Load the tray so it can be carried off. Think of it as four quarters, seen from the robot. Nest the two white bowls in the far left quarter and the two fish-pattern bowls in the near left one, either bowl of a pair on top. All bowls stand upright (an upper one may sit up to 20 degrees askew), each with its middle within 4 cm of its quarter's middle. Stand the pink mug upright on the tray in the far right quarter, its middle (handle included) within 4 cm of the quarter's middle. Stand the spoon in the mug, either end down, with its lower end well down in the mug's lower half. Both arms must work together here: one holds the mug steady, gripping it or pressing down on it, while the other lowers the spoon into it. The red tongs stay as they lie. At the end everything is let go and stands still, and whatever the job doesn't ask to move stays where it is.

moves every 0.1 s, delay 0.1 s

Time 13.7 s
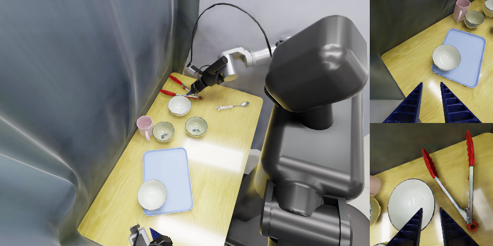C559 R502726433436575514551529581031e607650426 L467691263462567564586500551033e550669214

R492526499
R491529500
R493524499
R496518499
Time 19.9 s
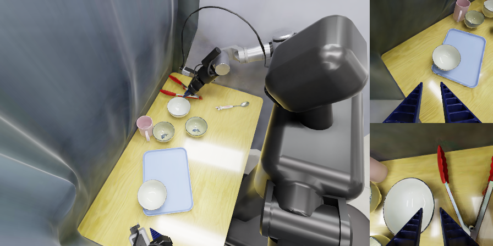C559 R496731432434575497529529591031e600649427 L467691263462567564586500551033e550669214

R493522500
R495515501
R497507502
R500503502
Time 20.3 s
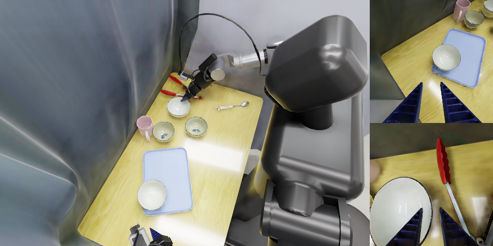C559 R493739431434575497529529591031e596655425 L467691263462567564586500551033e550669214

R500500502
hold
hold
R500499501500500500469
R500499501500500500469
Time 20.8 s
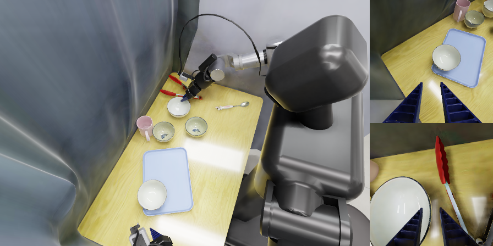C559 R493740432434575497529529591024e596655425 L467691263462567564586500551033e550669214

R500500501500500500482
R500499501500500500495
R500499501500500500495
R500499501500500500495
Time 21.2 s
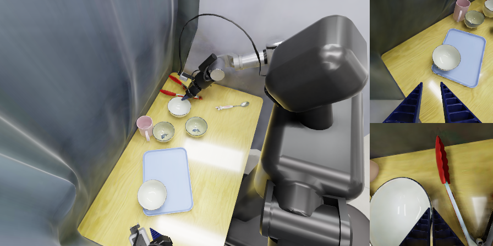C559 R493740432434575497529529591006e596654425 L467691263462567564586500551033e550669214

R499488500
R499477499
R494462488500498501495
R492456477
R485460459500495501495
